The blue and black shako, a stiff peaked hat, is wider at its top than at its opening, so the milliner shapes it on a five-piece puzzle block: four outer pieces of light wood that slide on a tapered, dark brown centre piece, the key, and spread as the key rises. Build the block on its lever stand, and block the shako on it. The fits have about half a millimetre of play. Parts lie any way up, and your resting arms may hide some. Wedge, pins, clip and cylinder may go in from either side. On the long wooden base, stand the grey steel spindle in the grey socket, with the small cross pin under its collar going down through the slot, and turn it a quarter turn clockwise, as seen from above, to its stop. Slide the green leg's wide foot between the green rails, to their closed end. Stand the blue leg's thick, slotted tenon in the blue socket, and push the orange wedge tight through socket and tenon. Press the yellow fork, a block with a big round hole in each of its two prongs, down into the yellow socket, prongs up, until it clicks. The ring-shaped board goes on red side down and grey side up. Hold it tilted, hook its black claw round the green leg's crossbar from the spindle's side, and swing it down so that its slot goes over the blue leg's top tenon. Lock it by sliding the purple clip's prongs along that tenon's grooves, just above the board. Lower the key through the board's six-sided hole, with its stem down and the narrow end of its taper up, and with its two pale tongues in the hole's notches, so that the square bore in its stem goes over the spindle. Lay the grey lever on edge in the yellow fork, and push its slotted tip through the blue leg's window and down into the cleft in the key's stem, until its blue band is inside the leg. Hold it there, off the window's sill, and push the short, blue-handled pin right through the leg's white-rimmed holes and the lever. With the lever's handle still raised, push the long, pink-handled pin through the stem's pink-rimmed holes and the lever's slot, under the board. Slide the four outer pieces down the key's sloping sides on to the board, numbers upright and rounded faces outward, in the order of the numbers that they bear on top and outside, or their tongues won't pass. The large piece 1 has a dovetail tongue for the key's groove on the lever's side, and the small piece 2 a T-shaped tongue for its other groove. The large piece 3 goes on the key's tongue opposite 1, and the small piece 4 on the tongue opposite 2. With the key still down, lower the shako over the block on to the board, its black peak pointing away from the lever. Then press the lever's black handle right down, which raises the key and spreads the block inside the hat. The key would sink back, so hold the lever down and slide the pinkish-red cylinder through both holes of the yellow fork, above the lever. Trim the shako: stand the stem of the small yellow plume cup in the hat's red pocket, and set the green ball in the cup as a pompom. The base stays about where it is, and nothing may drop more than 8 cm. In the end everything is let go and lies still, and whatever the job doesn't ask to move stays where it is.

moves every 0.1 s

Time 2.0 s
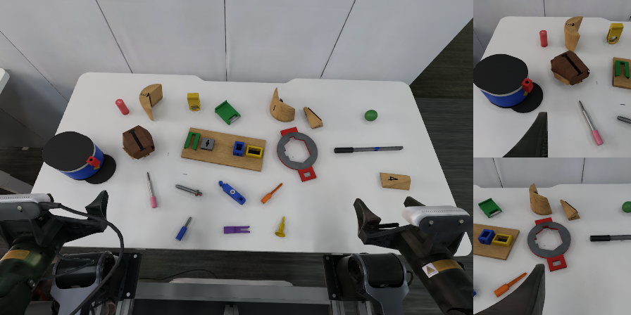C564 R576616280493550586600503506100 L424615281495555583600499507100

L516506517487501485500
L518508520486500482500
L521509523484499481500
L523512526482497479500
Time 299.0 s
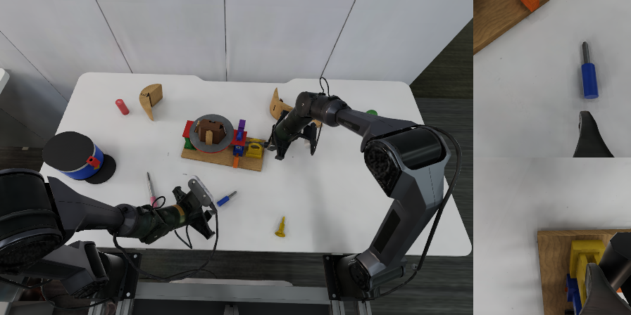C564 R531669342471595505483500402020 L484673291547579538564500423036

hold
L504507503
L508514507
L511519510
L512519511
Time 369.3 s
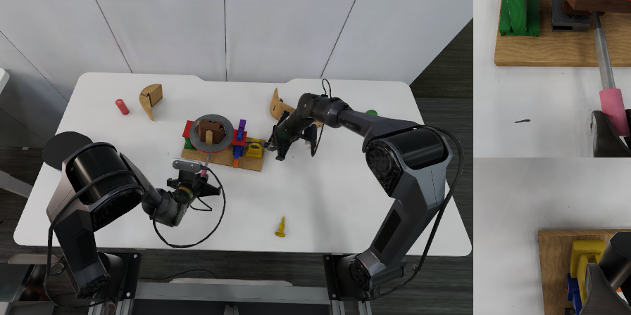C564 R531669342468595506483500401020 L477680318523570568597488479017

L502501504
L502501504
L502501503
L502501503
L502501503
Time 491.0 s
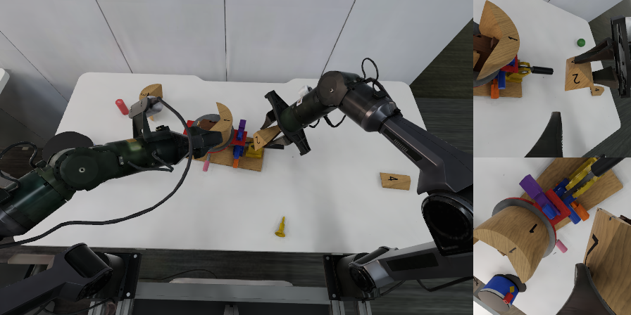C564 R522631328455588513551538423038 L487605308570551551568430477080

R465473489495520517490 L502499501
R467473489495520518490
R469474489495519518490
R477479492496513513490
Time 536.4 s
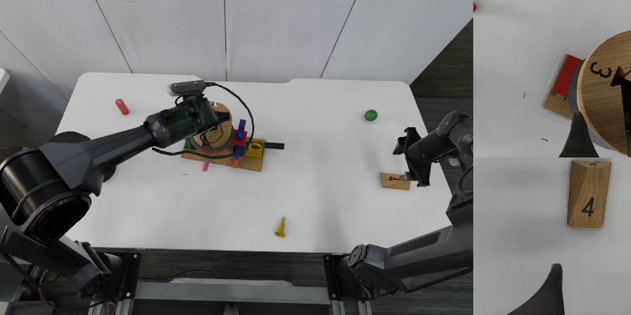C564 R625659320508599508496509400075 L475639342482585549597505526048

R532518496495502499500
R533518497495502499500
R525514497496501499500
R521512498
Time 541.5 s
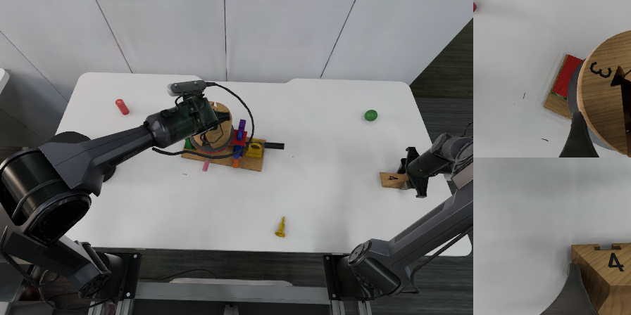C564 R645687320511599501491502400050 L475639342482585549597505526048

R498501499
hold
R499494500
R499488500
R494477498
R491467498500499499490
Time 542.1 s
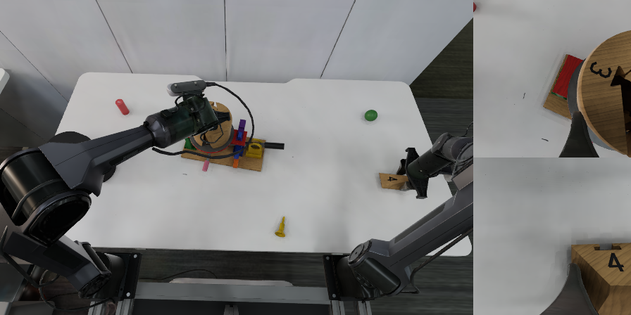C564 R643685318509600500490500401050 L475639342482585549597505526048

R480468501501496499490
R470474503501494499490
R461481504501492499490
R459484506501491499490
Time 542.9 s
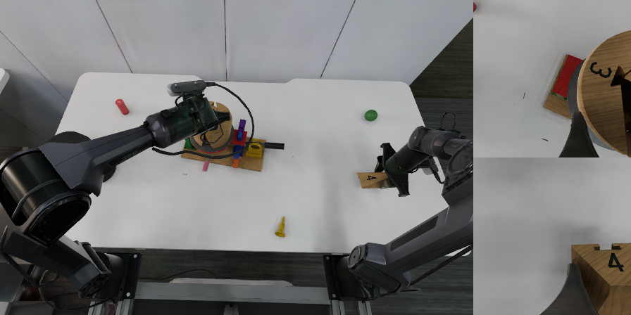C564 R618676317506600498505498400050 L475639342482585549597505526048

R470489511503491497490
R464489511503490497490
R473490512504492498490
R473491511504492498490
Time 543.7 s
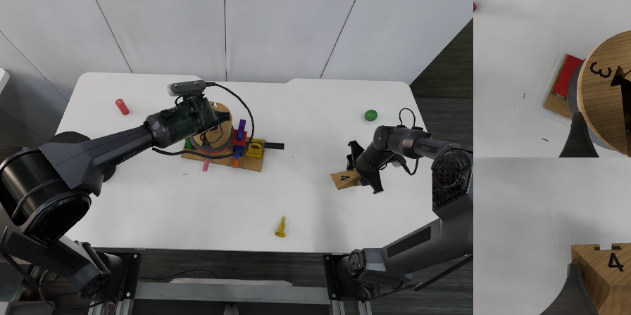C564 R596674318506600499525498403050 L475639342482585549597505526048

R467493510504490499490
R461493510504488499490
R470493510504491499490
R469493509504491499490
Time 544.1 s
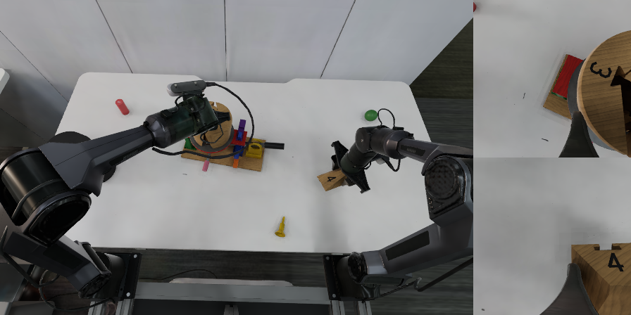C564 R585674318506600500536498407050 L475639342482585549597505526048

R465494508504490499490
R459494508504488499490
R469494508504491499490
R469494508504491499490
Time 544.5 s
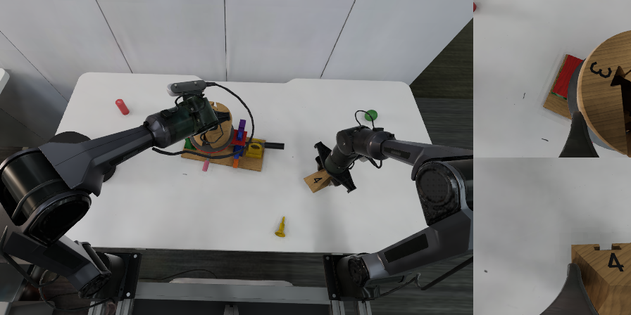C564 R573674317506600501546498411050 L475639342482585549597505526048

R464494507504490500490
R457494506503489500490
R467495507503491500490
R466495508504492500490
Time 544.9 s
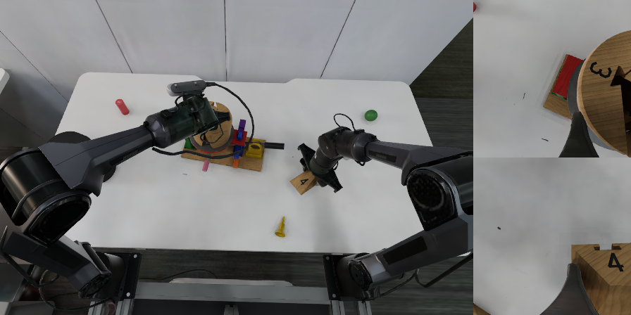C564 R562674317505600503556500417050 L475639342482585549597505526048

R463496506503491500490
R456496505503489500490
R466496506503491500490
R466496504503492500490
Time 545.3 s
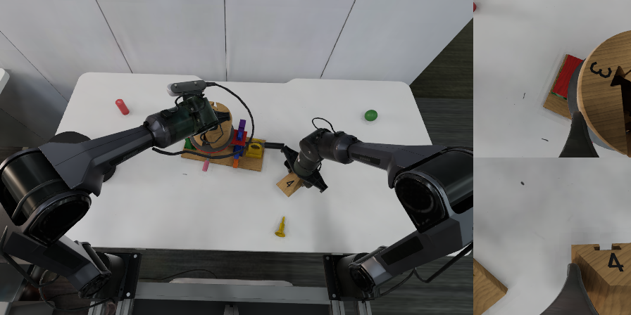C564 R550674316504600505564501423050 L475639342482585549597505526048

R463496503503492500490
R456495502504490500490
R465495503504492500490
R465496502503493500490
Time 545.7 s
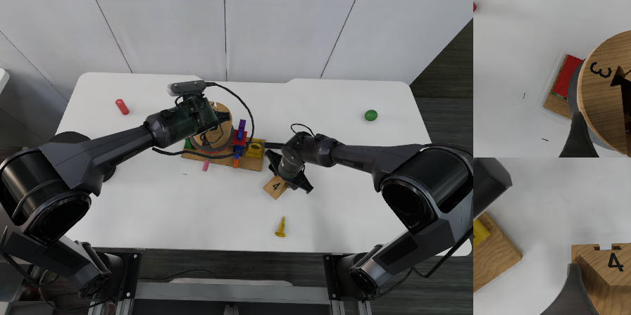C564 R539674314504600506571502430050 L475639342482585549597505526048

R462497500503492500490
R455497498503491500490
R465497500503493500490
R465498500503494500490
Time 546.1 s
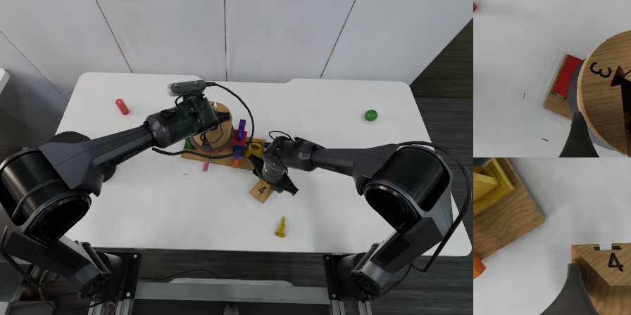C564 R528675311503600507577502436050 L475639342482585549597505526048

R462499499503493500490
R455500496503492501490
R464498498503494501490
R464500498503494501490
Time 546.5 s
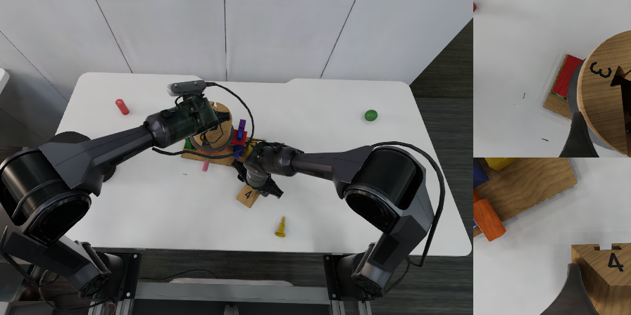C564 R517677309503600508581503442050 L475639342482585549597505526048

R461502497503494501490
R458503496503494501490
R460505498504495501490
R466506500503496501490
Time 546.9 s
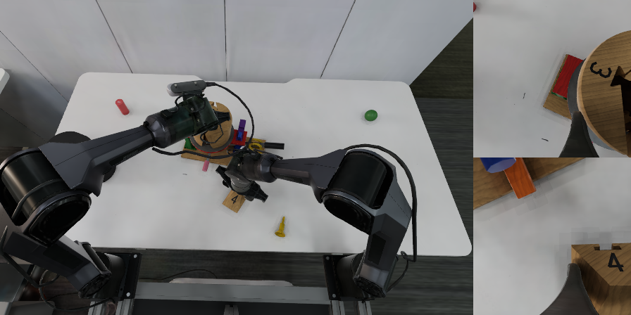C564 R506680306502600509585503447050 L475639342482585549597505526048

R472505502503497501490
R478502503503498501490
R485503504503499501490
R489504505
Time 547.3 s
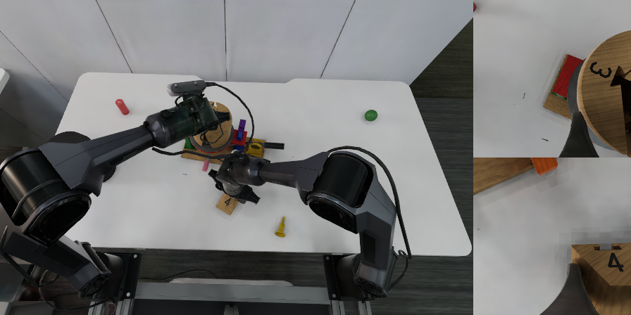C564 R502683305503600509585502448050 L475639342482585549597505526048

R491505505
R490504506503499502490
R490504506503499502490
R489501506503499502490
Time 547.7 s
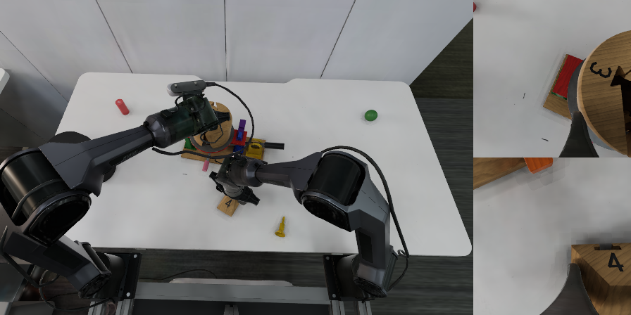C564 R502687305504600509585501448050 L475639342482585549597505526048

R490501506503499503490
R489501507503499503490
R489499507503499503490
R490498507503499503490
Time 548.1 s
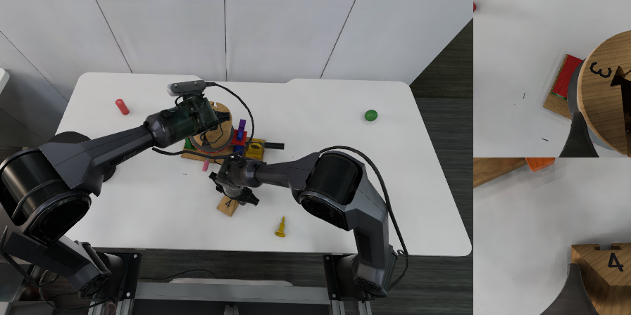C564 R502688305504600509585501448050 L475639342482585549597505526048

R491499507503499503490
R491499507503499503490
R491498506503499502490
R491498506503500502490
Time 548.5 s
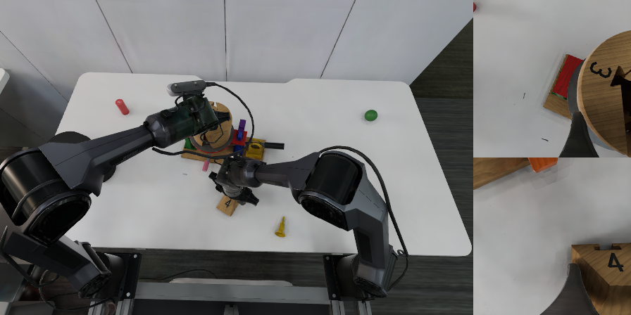C564 R502688305504599509586502448050 L475639342482585549597505526048

R492499505502499502490
R493499504
R495499502
R497499501
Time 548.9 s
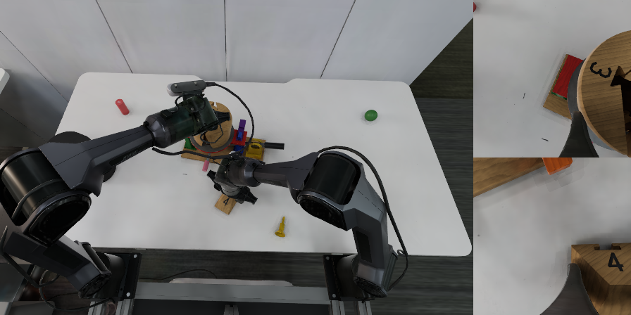C564 R500687307502599511586504448050 L475639342482585549597505526048

hold
hold
hold
R500500499500500500523
R500500499500500500523
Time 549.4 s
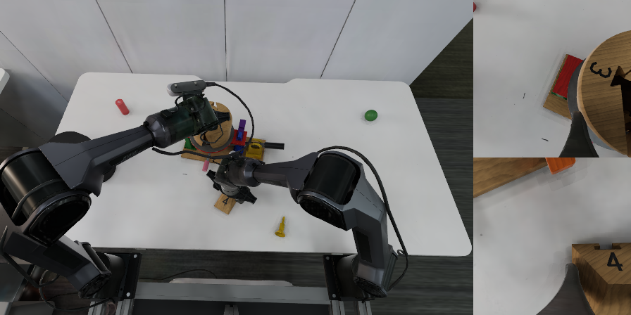C564 R499688307501599511586505449061 L475639342482585549597505526048

R500500499500500500518
R502499499
R503499499
R502499500
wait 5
R500487499
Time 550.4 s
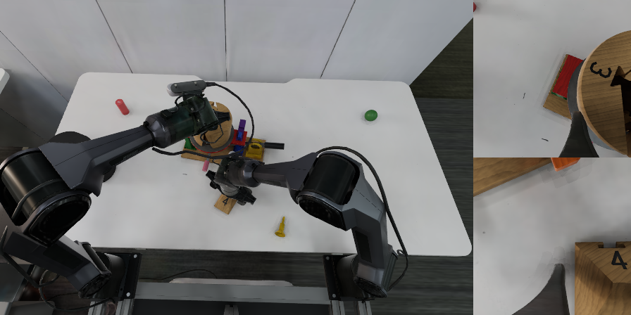C564 R499688307501599512586505449071 L475639342482585549597505526048

R499474497500501501500
R499466495
R499465493500500500500
R507465496499498499500
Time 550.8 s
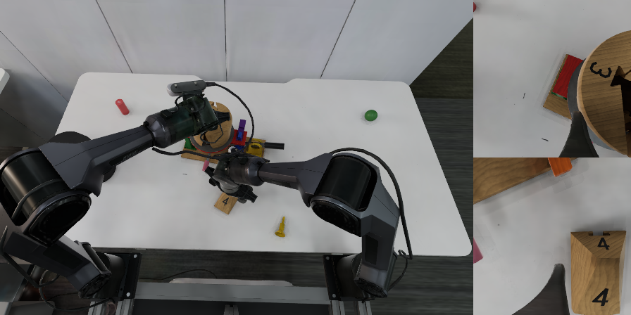C564 R499678306501599513586506449071 L475639342482585549597505526048

R516465500499497498500
R525467507499496499500
R531471512499497499500
R537476515499497499500
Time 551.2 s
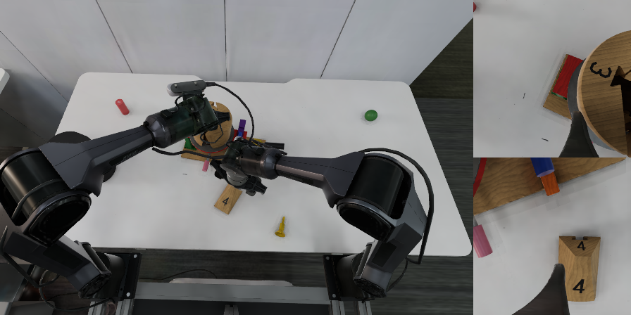C564 R505667309501599513588506453071 L475639342482585549597505526048

R528485510
R528487510
R531486512499499500500
R535482515
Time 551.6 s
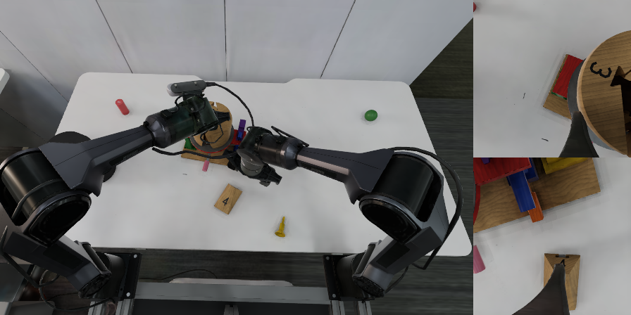C564 R514661314501599513589506455071 L475639342482585549597505526048

R528487511
R528487511500500501500
R531487512501500502500
R536484515502500503500
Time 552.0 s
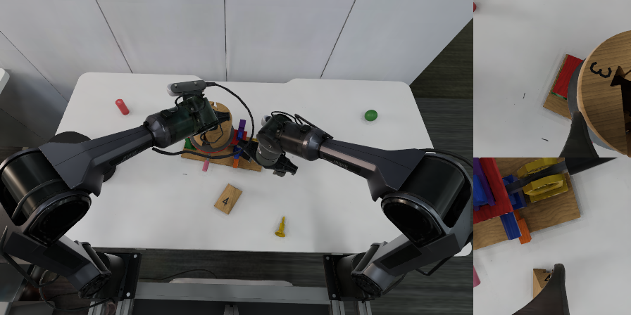C564 R524656319500599515589507455071 L475639342482585549597505526048

R527488512
R527488512502501502500
R530487512503501503500
R535484514503502503500
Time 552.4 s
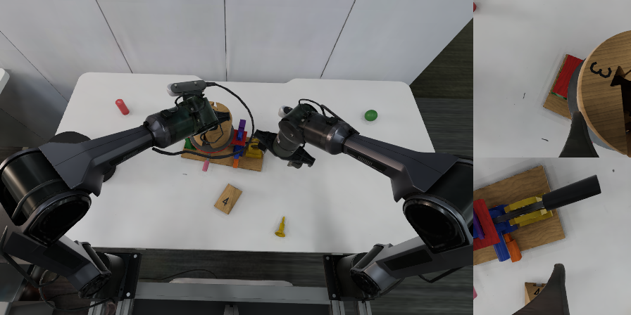C564 R532652323498599517588509454071 L475639342482585549597505526048

R526488511503501503500
R526488512504502503500
R529486512505502503500
R529486512505503503500
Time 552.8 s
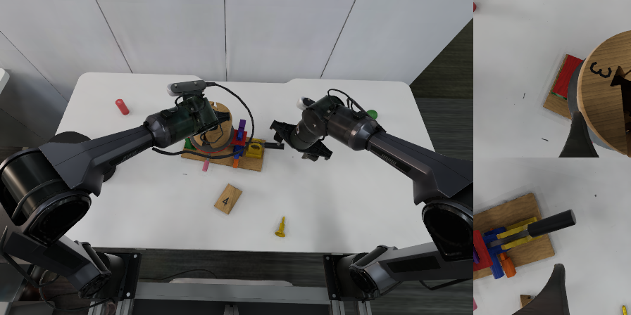C564 R543647328497598521587514452071 L475639342482585549597505526048

R529484512506503503500
R529483511506503503500
R525486508505502503500 L506495493498503500500
R520490505504501502500 L512489486497506499500
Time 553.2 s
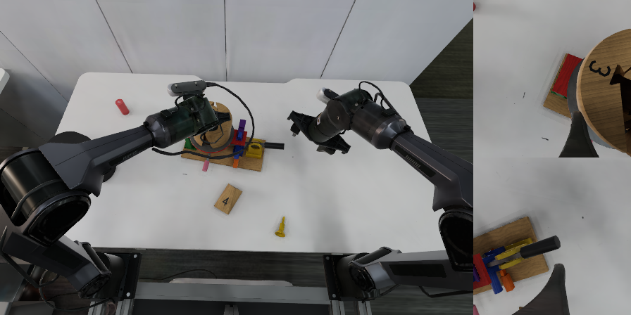C564 R552642331496596527585518450071 L475638341483586549597506524048

R510496503503500501500 L520486476495510499500
R504498502 L526485470493513498500
L520490477494511499500
L521494475494512499500
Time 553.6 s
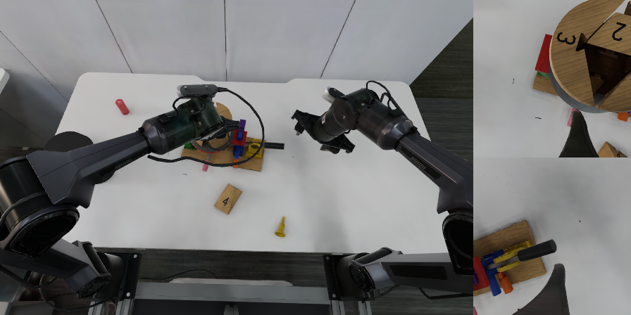C564 R554641331495596528585518451071 L482634333490589545599505511048

L523496472493514498500
L522497473494513498500
L523503471493514499527
L525509469492514500527
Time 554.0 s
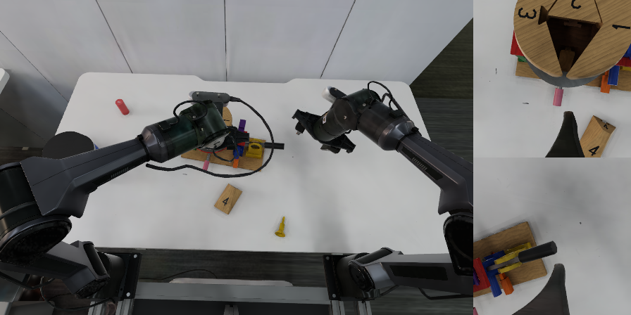C564 R554641332495596529585519451071 L490633324499592540600503496067

L522511471492513500515
L518523475492513501500
L514534480491512503500
L515542483491512504500
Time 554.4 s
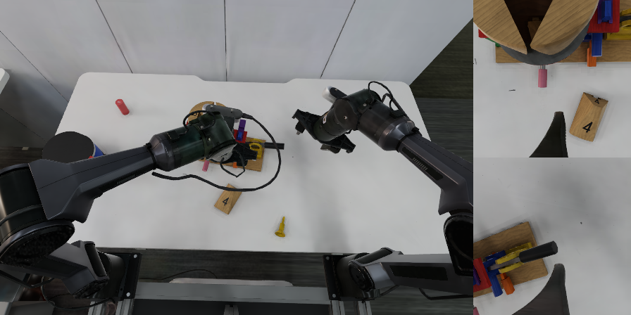C564 R554641332495596529585520451071 L495639316502595531598503482075

L514547485491513504500
L511548487490514503500
L509545489491513503500
L506542490491512502500
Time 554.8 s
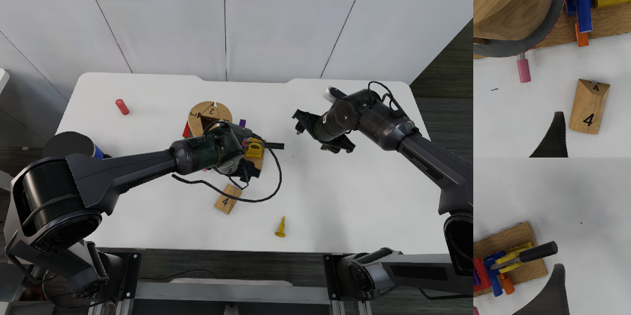C564 R554641332495596529585520451071 L499653312503598521594505467075

L504538491492511502500
L503534493493509501500
L502526495494506501500
L502522496495505500500
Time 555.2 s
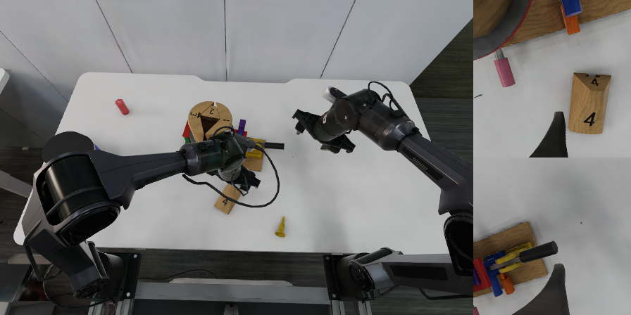C564 R554641332495596529585520451071 L500661309503599514590503457075

L501520497496505500500
L501519497497505500500
L500517497497504500500
L500516497497503500500
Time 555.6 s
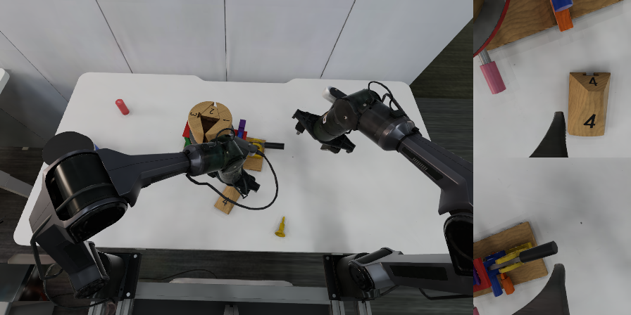C564 R554641332495596529585520451071 L501665308504599511588502452075

L500515498497502500500
L500515499498502500500
L500515499498502500500
L500512499
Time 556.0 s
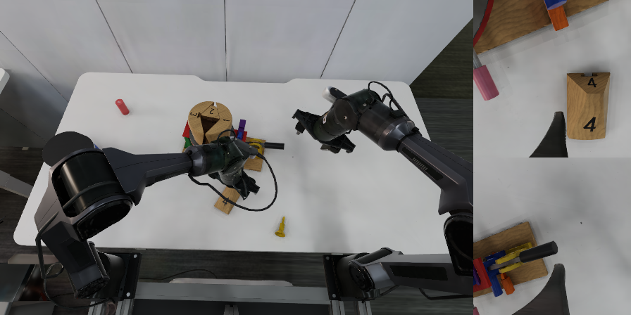C564 R554641332495596529585520451071 L501668308505599510586501449075

L499510500
L499508500
L498507500
L498507500
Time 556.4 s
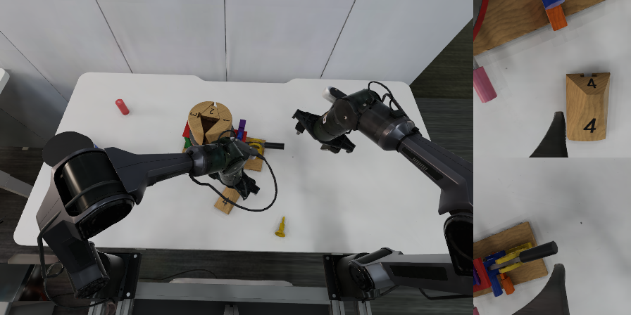C564 R554641332495596529585520451071 L501669308505599509586500449075

L498506500
L499505500
L499503500
hold
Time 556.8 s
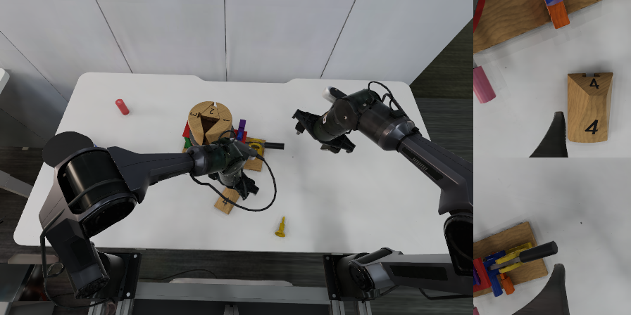C564 R554641332495596529585520451071 L501670308505600508586500449075

hold
hold
L501511500
L501521501499500502500
L502528502
